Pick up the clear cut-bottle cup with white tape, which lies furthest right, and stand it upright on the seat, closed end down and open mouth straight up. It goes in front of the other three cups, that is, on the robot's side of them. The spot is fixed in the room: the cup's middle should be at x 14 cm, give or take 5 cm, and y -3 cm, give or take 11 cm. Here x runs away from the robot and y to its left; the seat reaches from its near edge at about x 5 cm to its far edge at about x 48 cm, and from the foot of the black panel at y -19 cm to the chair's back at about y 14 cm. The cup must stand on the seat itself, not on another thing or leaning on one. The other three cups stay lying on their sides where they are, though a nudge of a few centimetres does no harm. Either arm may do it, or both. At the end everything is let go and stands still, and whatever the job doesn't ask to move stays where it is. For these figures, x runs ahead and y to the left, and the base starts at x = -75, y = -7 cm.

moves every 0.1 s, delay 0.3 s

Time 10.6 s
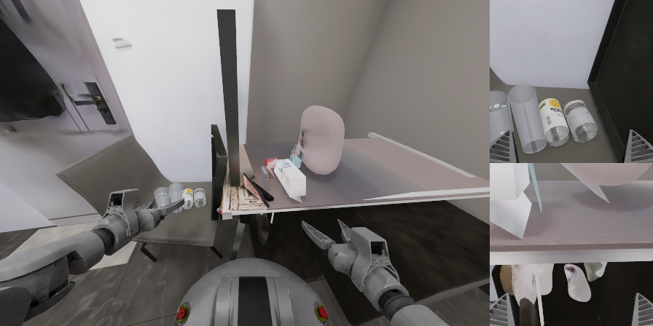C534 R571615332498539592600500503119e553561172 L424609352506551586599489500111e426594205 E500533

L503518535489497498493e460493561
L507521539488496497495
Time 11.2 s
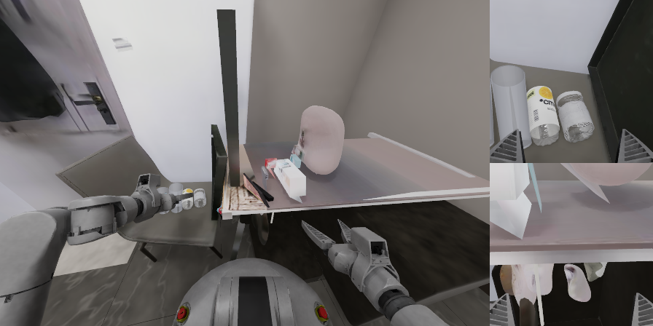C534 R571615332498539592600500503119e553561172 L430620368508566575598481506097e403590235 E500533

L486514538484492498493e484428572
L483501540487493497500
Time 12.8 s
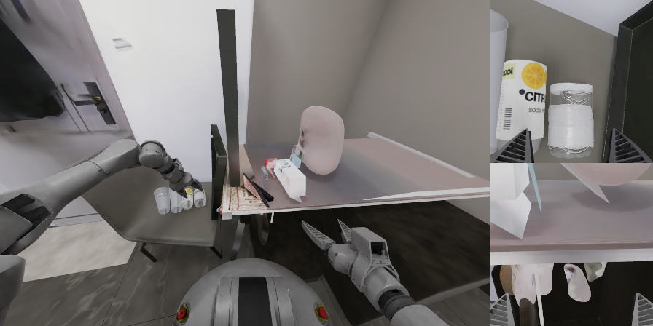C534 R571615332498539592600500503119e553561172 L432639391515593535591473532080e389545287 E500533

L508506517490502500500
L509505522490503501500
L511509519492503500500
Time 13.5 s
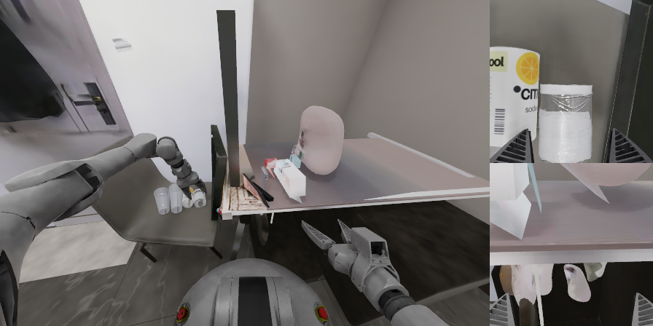C533 R571615332498539592600500503119e554561172 L435648395516598515592480534080e405540309 E500533

L499506506
L500506505
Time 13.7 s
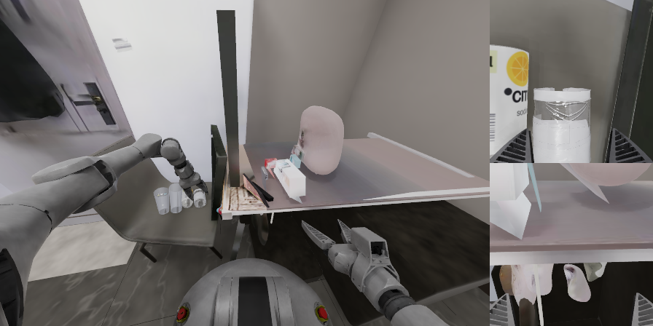C533 R571615332498539592600500503119e553561172 L436652396516598513592481533080e410539313 E500533

L498509503
L498508502
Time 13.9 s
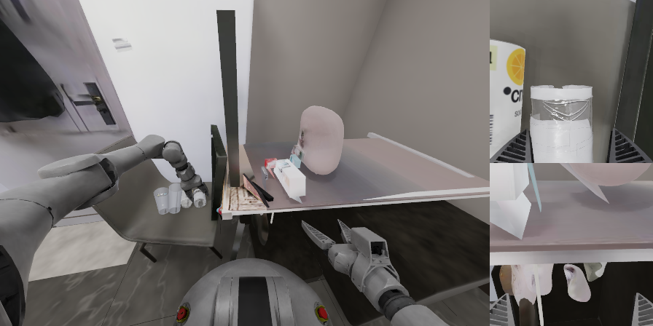C533 R571615332498539592600500503119e553561172 L437654396516598513593480532080e412538315 E500533

L499508500e503496503
L498506499500500501495e501495501
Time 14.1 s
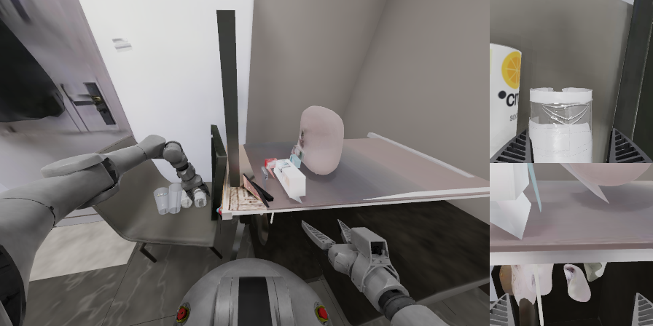C533 R571615332498539592600500503119e553561172 L437655397516598513592480533080e413538315 E500533

L499498505501499500495
L499497504501499500494
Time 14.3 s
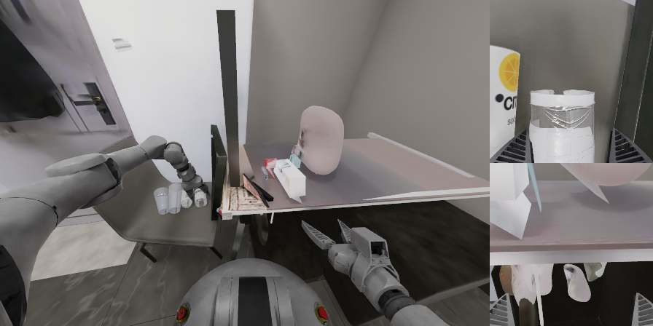C533 R571615332498539592600500503119e553561172 L437657397516598513593481533080e414538316 E500533

L500499501501500500494
L499500500500500500494
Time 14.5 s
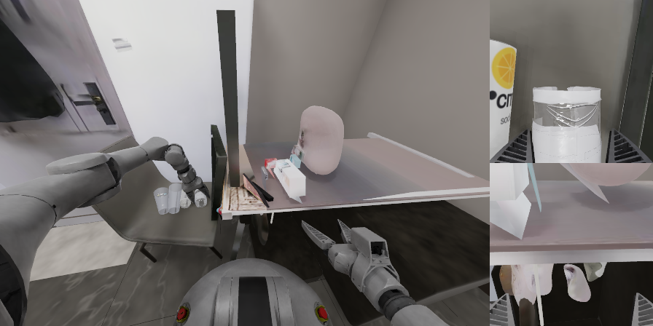C533 R571615332498539592600500503119e553561172 L437657397516598513593481533076e414538316 E500533

L498502500500500500494
L500501499500501500494
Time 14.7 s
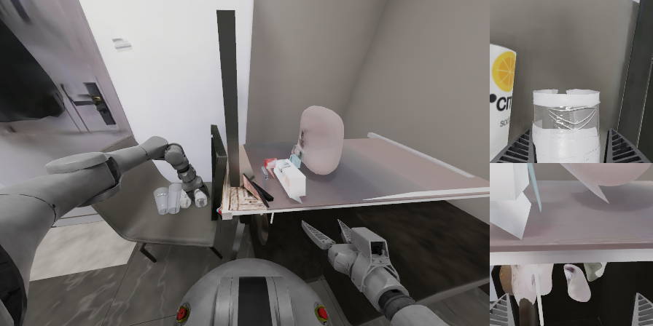C533 R571615332498539592600500503119e553561172 L437657397516598514592481533072e414537316 E500533

L499501499500501501494
L498501499500500501494
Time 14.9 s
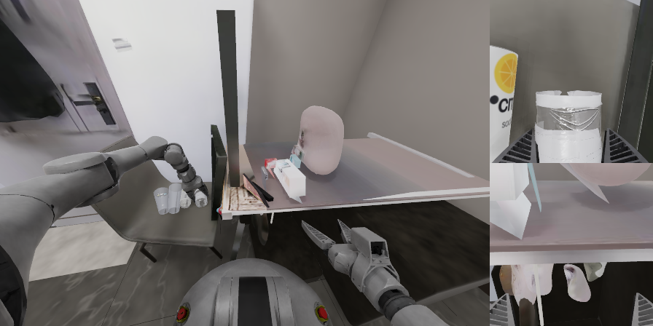C533 R571615332498539592600500503119e553561172 L437657397516598514592480533067e413537316 E500533

L498501500500500501494
L499501501500500500495
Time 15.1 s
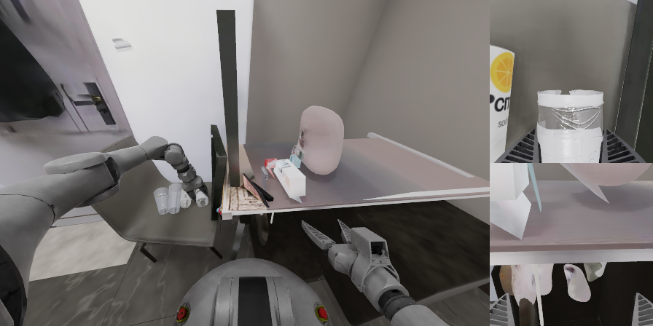C533 R571615332498539592600500503119e553561172 L437657397516598514592480533062e414537316 E500533

L500501500500500500495
L500500499500500500507
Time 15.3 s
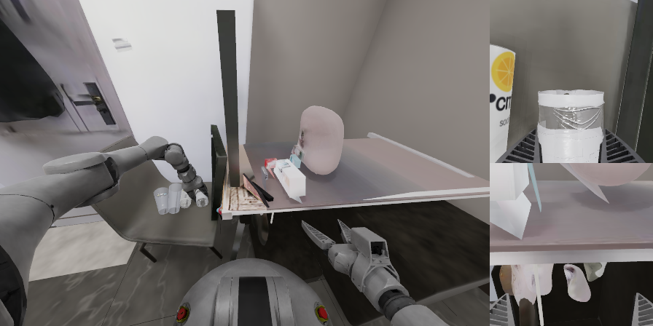C533 R571615332498539592600500503119e553561172 L437657397516598514593481532061e413537316 E500533

hold
hold
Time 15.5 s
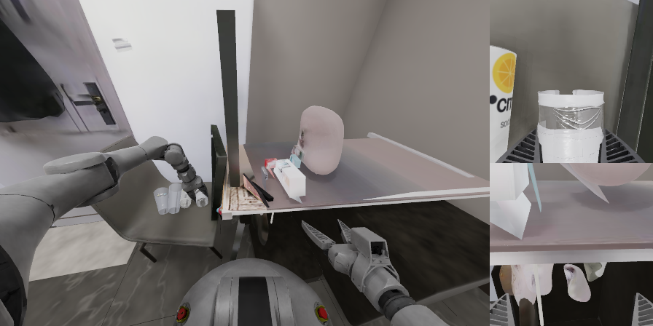C533 R571615332498539592600500503119e553561172 L437657397516598514592480533061e413537316 E500533

hold
hold
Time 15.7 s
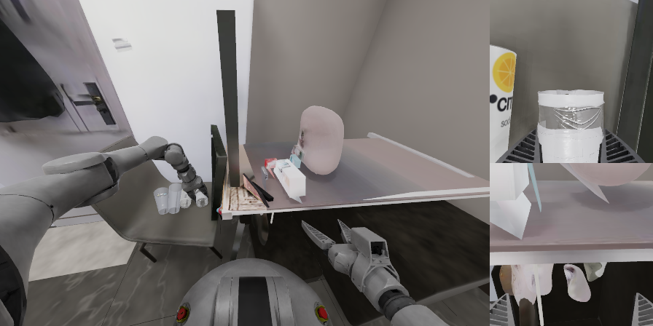C533 R571615332498539592600500503119e553561172 L437657397515598514593481532061e413537316 E500533

L500497500501500500500
L500494500503500501500
L500488499508500503500
L499483496512500504500
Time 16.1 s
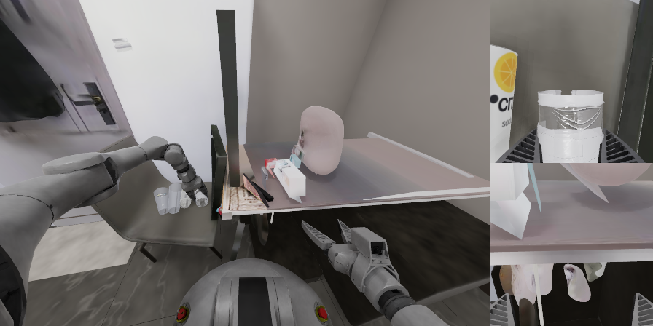C533 R571615332498539592600500503119e553561172 L437657397515598514593481532061e412537315 E500533

L497481491515499505500
L494482488517498507500e460492455
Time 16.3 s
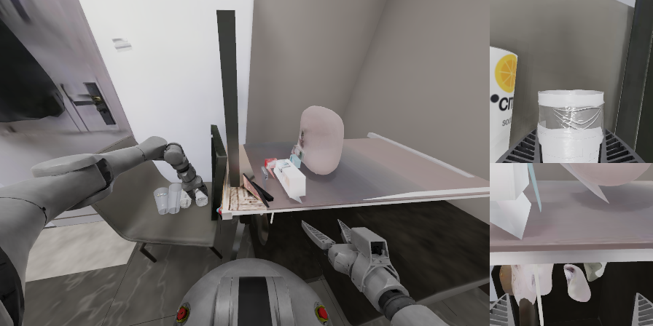C533 R571615332498539592600500503119e553561172 L437655398514597518593481531061e408537312 E500533

L495485484519497507500e467493457
L496483486520497507500
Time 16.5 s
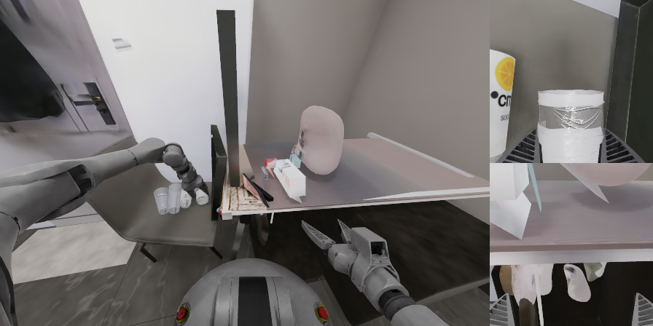C533 R571615332498539592600500503119e553561172 L438651397512596527593480530061e400537305 E500533

L498488483519497507500
L498494479518497507500
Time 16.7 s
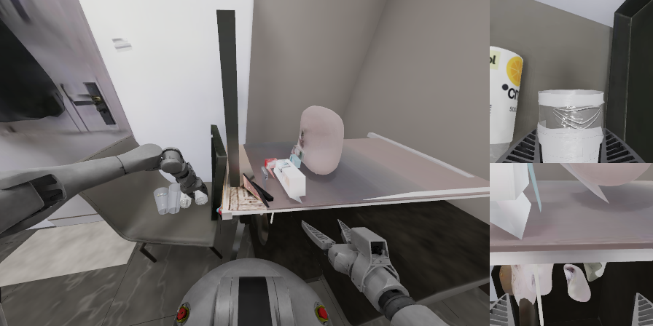C533 R571615332498539592600500503119e553561172 L437648395506592538594481529061e393536296 E500533

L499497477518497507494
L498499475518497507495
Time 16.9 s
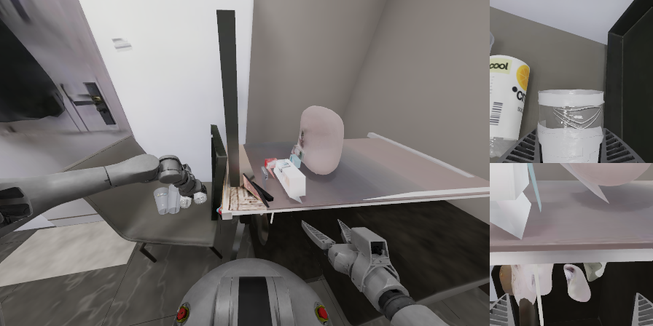C533 R571615332498539592600500503119e553561172 L437644393501586552594482528059e388536289 E500533

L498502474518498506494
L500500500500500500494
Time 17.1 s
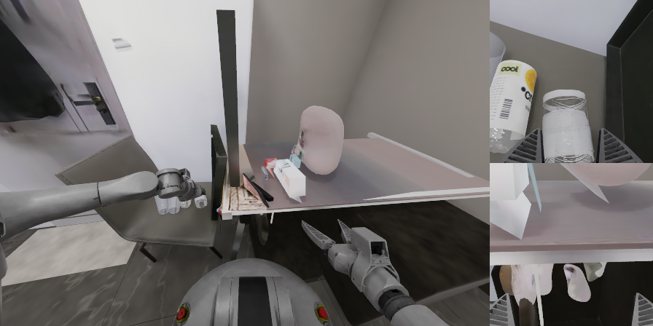C533 R571615332498539592600500503119e553561172 L436642391496580560595483528057e386537285 E500533

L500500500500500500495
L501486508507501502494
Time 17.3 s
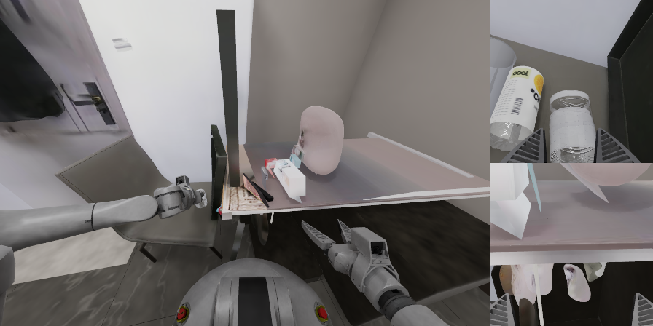C533 R571615332498539592600500503119e553561172 L435641387490570571595485528051e385541281 E500533

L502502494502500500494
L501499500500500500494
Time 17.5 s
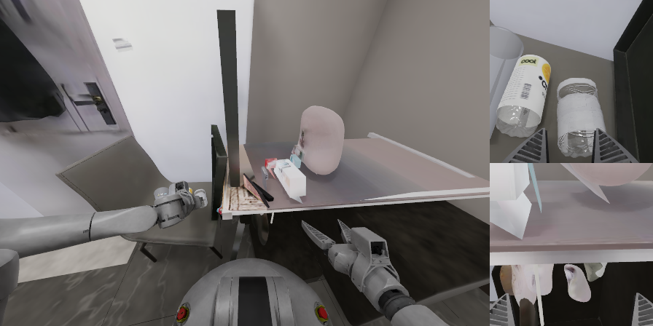C533 R571615332498539592600500503119e554561172 L435642385489568573595485528046e385543280 E500533

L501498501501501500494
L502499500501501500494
